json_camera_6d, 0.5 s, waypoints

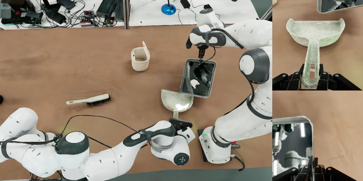R 451 -214 1179, 20 61 77, 38 -77 51, 6. L 245 205 1080, 14 -30 94, 98 20 -9, 28. Camera 1133, 1 -43 -90
{"right": {"position": [0.451, -0.214, 1.179], "rotation": [-0.903, -0.188, 0.387, 0.380, -0.770, 0.513], "gripper": 0.006}, "left": {"position": [0.245, 0.205, 1.080], "rotation": [0.159, -0.934, -0.321, 0.977, 0.196, -0.085], "gripper": 0.028}}

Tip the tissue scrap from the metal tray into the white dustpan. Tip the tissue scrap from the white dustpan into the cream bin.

{"right": {"position": [0.428, -0.183, 1.192], "rotation": [-0.927, -0.095, 0.363, 0.285, -0.806, 0.518], "gripper": 0.000}, "left": {"position": [0.245, 0.205, 1.079], "rotation": [0.157, -0.931, -0.329, 0.978, 0.193, -0.080], "gripper": 0.000}}
